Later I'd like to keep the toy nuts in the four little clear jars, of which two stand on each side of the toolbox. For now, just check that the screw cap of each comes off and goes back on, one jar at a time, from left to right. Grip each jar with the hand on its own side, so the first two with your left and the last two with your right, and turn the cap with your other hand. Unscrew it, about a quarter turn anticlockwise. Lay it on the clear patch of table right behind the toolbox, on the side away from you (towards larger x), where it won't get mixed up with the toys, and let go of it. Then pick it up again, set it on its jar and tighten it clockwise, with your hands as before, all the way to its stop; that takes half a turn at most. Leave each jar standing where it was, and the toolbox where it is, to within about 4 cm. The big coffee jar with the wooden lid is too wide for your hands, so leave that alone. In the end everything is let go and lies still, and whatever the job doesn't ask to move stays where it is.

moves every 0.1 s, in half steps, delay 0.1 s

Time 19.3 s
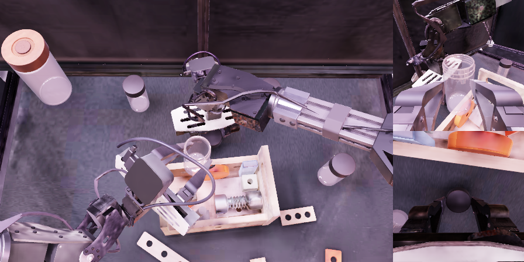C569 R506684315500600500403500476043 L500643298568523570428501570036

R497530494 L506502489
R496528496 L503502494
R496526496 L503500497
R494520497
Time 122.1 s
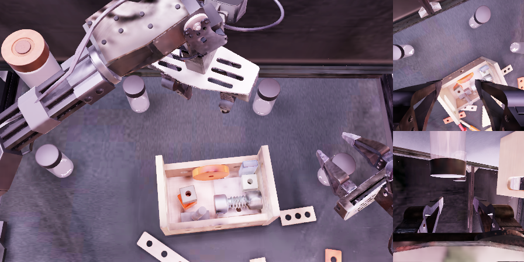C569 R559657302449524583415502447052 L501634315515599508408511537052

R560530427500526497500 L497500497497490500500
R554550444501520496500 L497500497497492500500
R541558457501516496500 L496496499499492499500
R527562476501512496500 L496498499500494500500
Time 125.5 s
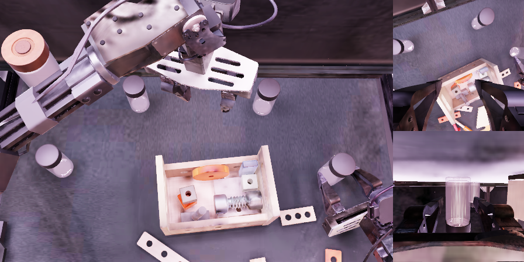C569 R566680298466526590407501464052 L500635315514599508405511530052

R499496504
R500496506
R500496506
R500496503
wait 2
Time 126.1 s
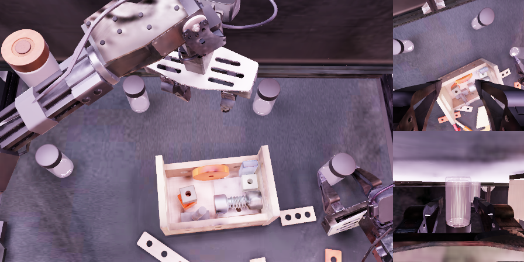C569 R566679299467526591406501465052 L500635315514599508405511530052

hold
hold
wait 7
R499500501500500500460
R500502500500498500460
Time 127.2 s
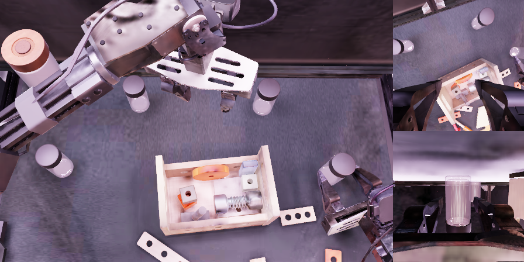C569 R566679299467525591406500465045 L500635315514599508405511530052

R500502500500498500461
R501502501500500500466
R501502501500500500466
R504500501500500500466
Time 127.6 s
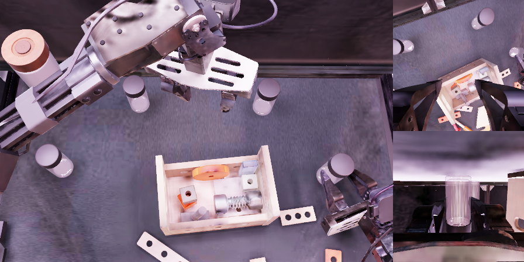C569 R565679299466525590406500465035 L500635315514599508405511530052

R504492501
R501482501
R493468507
R487460513500502497490
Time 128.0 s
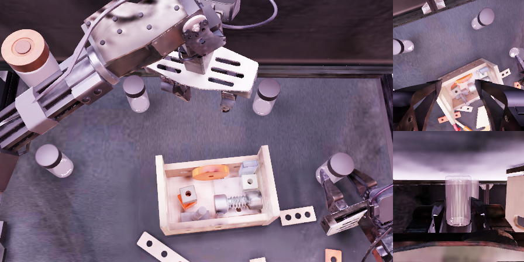C569 R564677299465525590407500464035 L500635315514599508405511530052

R474450522499502496490
R460442528
R439428535497500500490
R426420542499500499490
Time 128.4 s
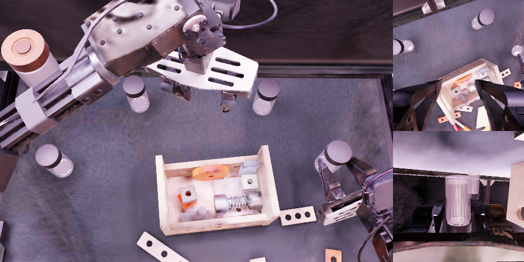C569 R559668304468527591406505465035 L500635315514599508405511530052

R409412547499500499490
R402410551499498499490
R398420547501498499490
R396432543501498499490
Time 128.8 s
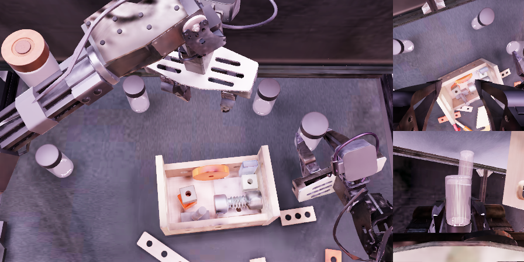C569 R547656311469528591407510465035 L500635315514599508405511530052

R396458531503498497490
R394478523504498496490
R390498513507498496490
R385504506509498497490
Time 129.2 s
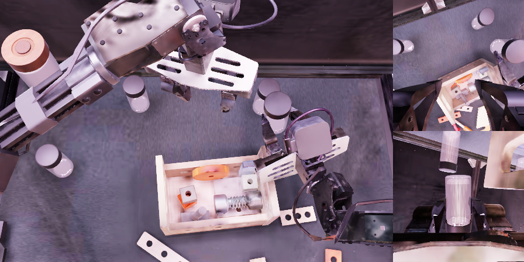C569 R529652318471528592407515466035 L500635315514599508405511530052

R393506499510498499490
R398502490508496503490
R412496488507496504490
R422488486506496506490
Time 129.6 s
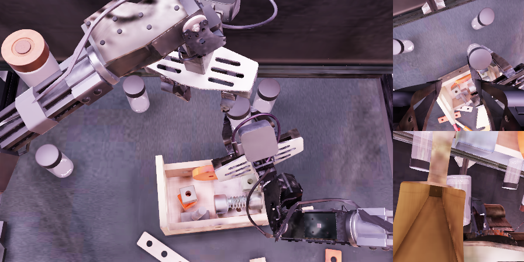C569 R514655318473525593407518468035 L500635315514599508405511530052

R436484489504498507490
R442482490504496510490
R459480490504496507490
R472478491503496506490
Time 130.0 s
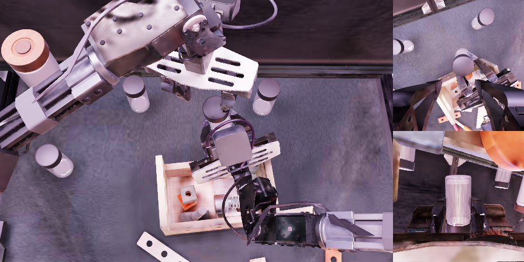C569 R507656318473523593407518469035 L500635315514599508405511530052

R477478491503496506490
R480478491503496506490
R480478491501494504490
R480478491501494504490
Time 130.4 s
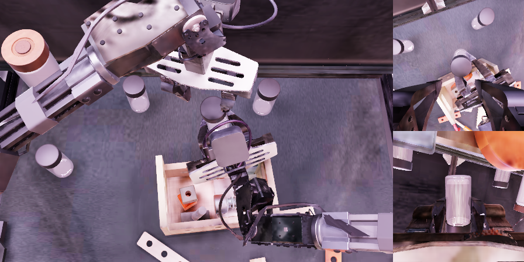C569 R506656318473523593407517469035 L500635315514599508405511530052

R485478493501496504490
R489482494
R496486499
R499490499
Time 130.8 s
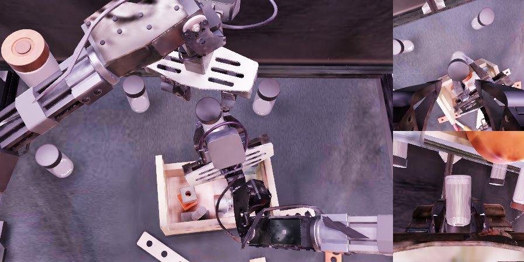C569 R504655317471522593407517467035 L500635315514599508405511530052

R500490500
R500492500
hold
hold
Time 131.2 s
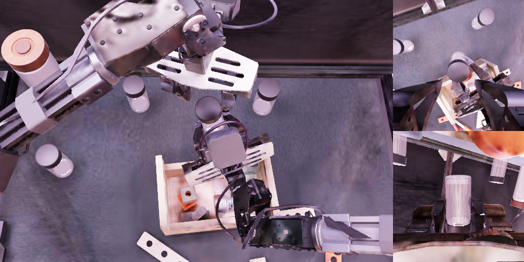C569 R504654317471522593407516467035 L500635315514599508405511530052

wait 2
L501514501
L501526501
L501532501
L500526503
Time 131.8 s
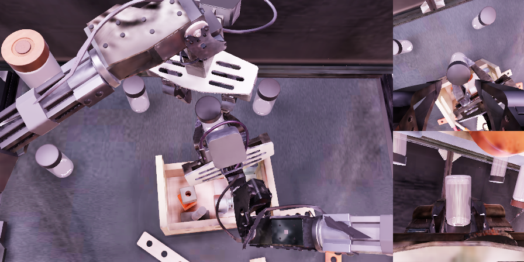C569 R504654317471522593407516467035 L501639315514599508405511530052

L500518503
L501512504
L503510503
L503514503
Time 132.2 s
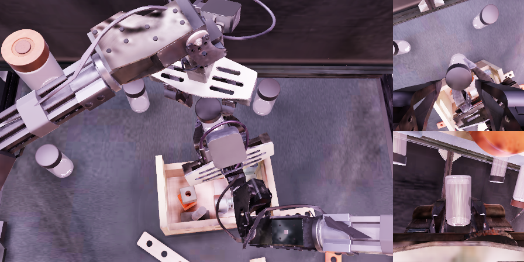C569 R504654317471522593407516467035 L501641315514599508405511530052

L503518503
L504518504
L501514504
L500514503
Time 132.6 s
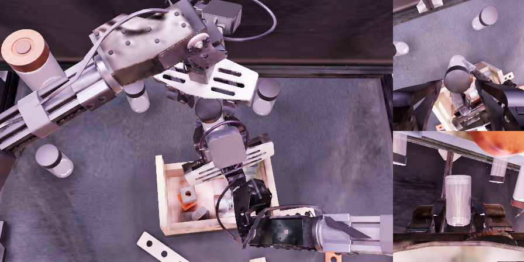C569 R504654317471522593407516467035 L502642316515598508405512530052

L499514501
L499514501
L499512501
L499510501
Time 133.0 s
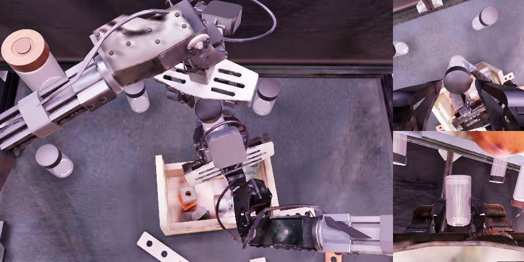C569 R504654317471522593407516467035 L502643316515598508405512530052

L499510501
L500510500
L500508503
hold
hold
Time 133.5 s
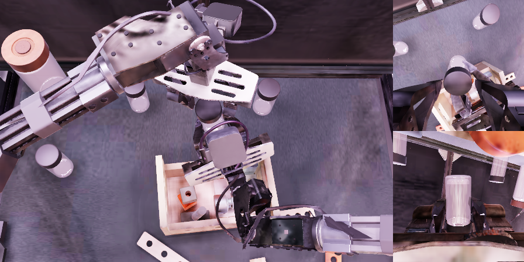C569 R504654317471522593407516467035 L502644316514599508405511530052

hold
hold
hold
L500498500499498499460
L499498501499498499460
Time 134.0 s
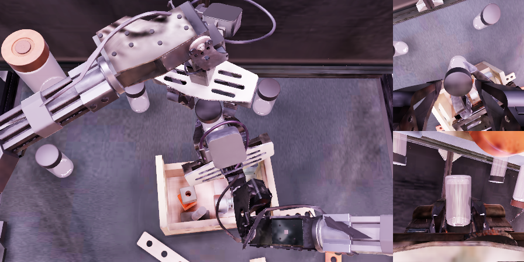C569 R504654317471522593407516467035 L502644316514599508405511530045

L501498499500500500460
L500498500500500500460
L500498500500500500460
L500500500494466497490
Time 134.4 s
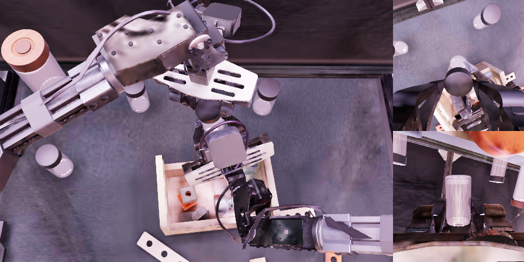C569 R504654317471522593407516467035 L502644316514599507405512530045

L501498501492432494490
L499498501489414491490
L499496499489410491490
L499494499489410491490
